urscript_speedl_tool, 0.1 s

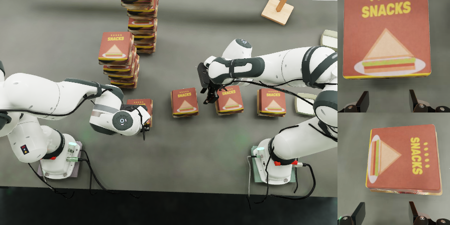R 174 1113 465, -33 91 -26, -13 23 96, 64. L -156 1151 312, 2 98 19, 100 -2 -2, 60. Camera 1242, 0 94 33, 100 0 0

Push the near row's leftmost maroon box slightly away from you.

speedl(in_tool([0.000, 0.000, 0.000, 0.00, 0.00, 0.00]), a=5) # right
rq_move(72) # right
speedl(in_tool([0.000, 0.002, 0.083, 0.00, 0.04, 0.02]), a=5) # left
rq_move(83) # left
